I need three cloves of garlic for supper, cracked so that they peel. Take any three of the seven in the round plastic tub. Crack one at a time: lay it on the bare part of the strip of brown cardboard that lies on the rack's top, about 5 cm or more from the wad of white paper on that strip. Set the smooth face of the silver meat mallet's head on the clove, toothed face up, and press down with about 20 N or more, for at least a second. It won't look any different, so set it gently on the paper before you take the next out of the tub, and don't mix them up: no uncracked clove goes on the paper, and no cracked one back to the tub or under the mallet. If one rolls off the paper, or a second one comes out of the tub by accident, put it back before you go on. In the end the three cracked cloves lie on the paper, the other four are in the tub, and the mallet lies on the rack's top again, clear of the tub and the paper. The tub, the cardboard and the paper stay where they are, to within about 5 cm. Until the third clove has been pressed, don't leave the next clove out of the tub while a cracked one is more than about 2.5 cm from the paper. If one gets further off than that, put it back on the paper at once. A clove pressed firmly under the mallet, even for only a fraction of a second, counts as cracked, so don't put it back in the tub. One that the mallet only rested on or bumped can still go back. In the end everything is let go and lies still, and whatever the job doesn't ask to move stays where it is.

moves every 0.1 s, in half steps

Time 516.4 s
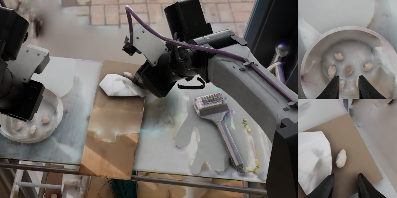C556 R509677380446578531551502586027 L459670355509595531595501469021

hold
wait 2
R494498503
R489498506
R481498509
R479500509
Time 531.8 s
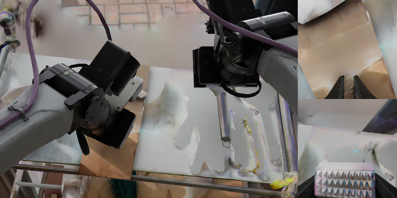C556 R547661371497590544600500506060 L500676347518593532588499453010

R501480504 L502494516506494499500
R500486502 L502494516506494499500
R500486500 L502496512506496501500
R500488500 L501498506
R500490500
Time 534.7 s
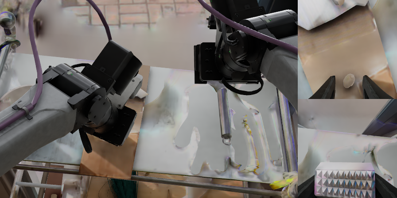C556 R547658371496589546600501506060 L499677350516592535590501456031

L502508498
L502490498502502498500
L500474498503502495500
L499442496511500492500
L497410496516500487500
R491502493 L467378507524492484500
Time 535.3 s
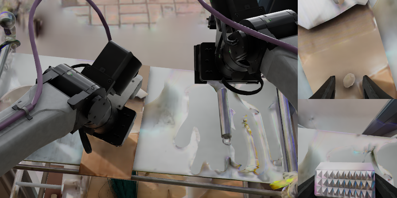C556 R547658371496589546600501506060 L499675350517592536590501456031

R479500485 L433354523528484482500
R454498467503500504490 L385380542524472484500
R429496448505502505490 L349420560517464489500
R399492423509502507490 L338460562509460495500
R385476409514506510490 L345478560506462497500
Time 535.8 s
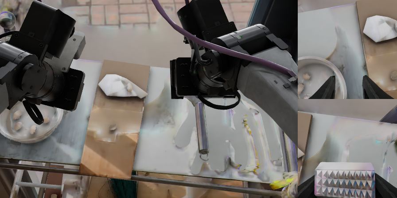C556 R533661363493589545600503509060 L474660360513587547597499476031

R374462402520508513490 L376478550506470497500
R374458404523512515490 L397476542508474497500
R380466407520516513490 L438484530506484499500
R387476412518518511490 L467492523504492499500
R419506438511518504490 L491492518
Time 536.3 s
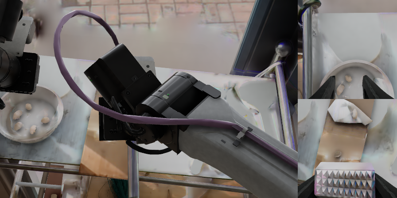C556 R503657341485584552599510513060 L457661366506587548600499490031

R446534464506518497490 L500490514
R479546493503518491490 L504484512
R502550512500518488490 L504478510506500499500
R512526514502514490490 L504478510506500499500
R514504512505510493490 L501480508
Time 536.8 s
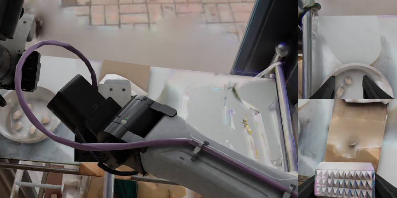C556 R497665338489586551599508508060 L457660367506587549600498490031

R514492510507508495490 L501492504
R513492508507506495490
R513492506505506495490
R513494506505506495490
R511494506505504495490
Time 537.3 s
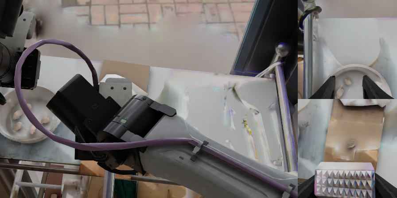C556 R497665338491585552600507507060 L457659368506586550600498490031

R509496503
R506498501
R504498499
hold
hold
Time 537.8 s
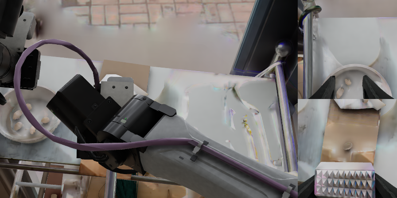C556 R498664339493584554600505505060 L457660368506587550600498490031

hold
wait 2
R499500508
R499502518
R497510543498500498490
R496522565495500497490
